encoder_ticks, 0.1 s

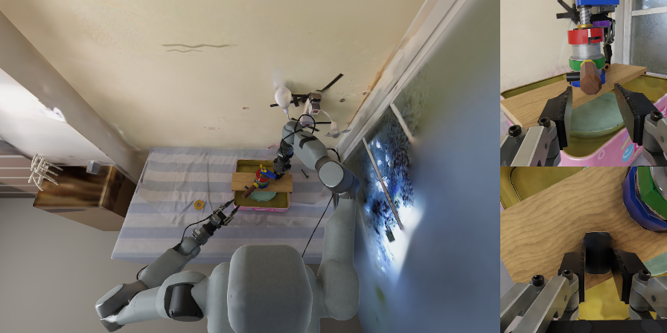R joints 33 79 -105 44 45 43 -77, 542 -101 98, -31 17 -94, 48 88 0, 23. L joints 78 -32 5 -104 -36 -36 8, 387 112 136, 71 -71 1, -71 -71 0, 36. Camera 36 25 1293, 43 1 -90, 0 -100 -1
2426,2942,851,2544,2560,2535,1177,23,2932,1679,2110,859,1634,1635,2144,36

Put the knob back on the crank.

2430,2940,853,2541,2566,2537,1168,10,2932,1678,2110,859,1634,1636,2144,48
